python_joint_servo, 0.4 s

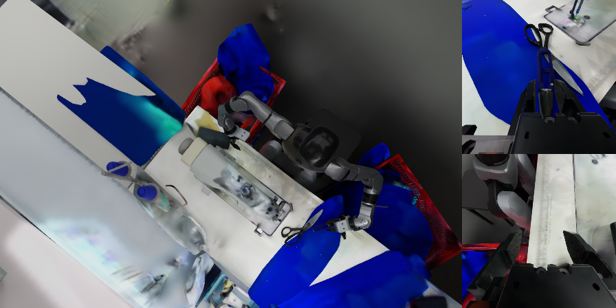R joints 9 -94 46 19 29 -64 41, 96 -248 49, 5 68 -73, 99 5 11, 65. L joints 33 56 29 4 -31 -1 -62, 168 306 53, 59 -48 -65, -63 -78 0, 25. Camera 373 -112 1451, -14 -11 -98, -62 79 0
right.servo_j([0.150, -1.647, 0.800, 0.330, 0.514, -1.113, 0.715])
right.gripper.move(0.065)
left.servo_j([0.581, 0.974, 0.508, 0.067, -0.539, -0.009, -1.087])
left.gripper.move(0.025)

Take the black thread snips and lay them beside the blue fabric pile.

right.servo_j([0.204, -1.596, 0.656, 0.572, 0.530, -1.211, 0.835])
right.gripper.move(0.082)
left.servo_j([0.503, 0.984, 0.570, 0.335, -0.571, 0.007, -1.103])
left.gripper.move(0.000)
